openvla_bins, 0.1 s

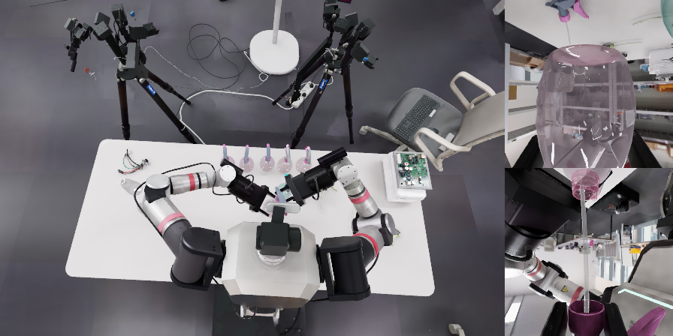R 103 108 963, -85 46 24, 39 88 -27, 29. L 77 160 1121, 81 53 26, 46 -84 29, 70. Camera 1386, 0 -32 -95

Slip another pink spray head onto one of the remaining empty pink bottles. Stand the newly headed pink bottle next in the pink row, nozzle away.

127 129 132 128 128 128 0 128 128 128 128 128 128 85
